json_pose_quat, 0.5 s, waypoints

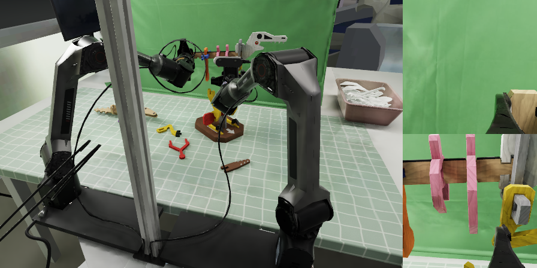R 467 -70 235, 100 4 3, 4 -100 7, 36. L 519 129 265, 96 28 -3, 0 10 100, 24. Camera -390 -207 531, 81 25 -54, 29 -96 0
{"right": {"position": [0.467, -0.070, 0.235], "rotation": [0.010, 0.694, 0.039, 0.719], "gripper": 0.036}, "left": {"position": [0.519, 0.129, 0.265], "rotation": [0.445, 0.403, 0.592, 0.538], "gripper": 0.024}}

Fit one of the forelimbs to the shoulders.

{"right": {"position": [0.464, -0.073, 0.239], "rotation": [0.004, 0.691, 0.033, 0.722]}, "left": {"position": [0.518, 0.127, 0.264], "rotation": [0.446, 0.405, 0.591, 0.536], "gripper": 0.000}}
